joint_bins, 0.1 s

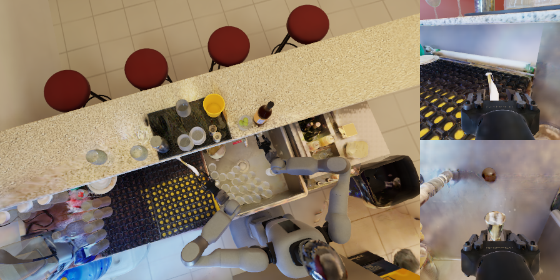R joints 25 65 -100 96 116 23 52, 657 -99 334, 87 3 -50, 4 -100 0, 34. L joints -22 -14 92 -131 -88 -22 -82, 504 394 457, 83 45 -32, 47 -88 -1, 49. Camera 449 338 1949, 17 -5 -98, -29 -96 0

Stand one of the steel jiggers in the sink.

126 130 128 125 128 129 129 0 126 128 127 127 126 130 126 125
